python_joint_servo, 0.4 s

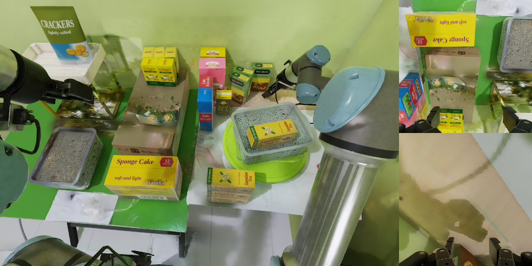R joints 79 -47 86 -143 -68 -56, 779 -222 21, 29 32 -90, -74 67 0, 51. L joints 72 -125 112 -103 -82 -16, 375 360 419, 45 0 -89, 0 100 0, 87. Camera 73 37 771, 53 6 -85, 5 -100 -4
right.servo_j([1.378, -0.815, 1.508, -2.503, -1.194, -0.982])
right.gripper.move(0.051)
left.servo_j([1.260, -2.186, 1.962, -1.792, -1.438, -0.276])
left.gripper.move(0.087)

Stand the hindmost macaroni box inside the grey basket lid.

right.servo_j([1.379, -0.803, 1.491, -2.508, -1.189, -0.968])
right.gripper.move(0.050)
